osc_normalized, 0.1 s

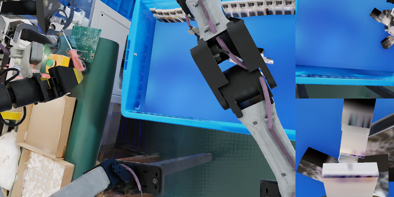R 380 -43 112, -28 -12 -95, 86 -47 -19, 23. L 247 277 420, 38 -33 -86, 8 -92 39, 94. Camera 147 -192 882, 11 48 -87, 6 -88 -47

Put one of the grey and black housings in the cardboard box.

[-0.053, 0.061, 0.028, 0.117, 0.004, 0.011, 0.78, -0.024, 0.005, -0.052, -0.069, 0.018, 0.009, -1.00]
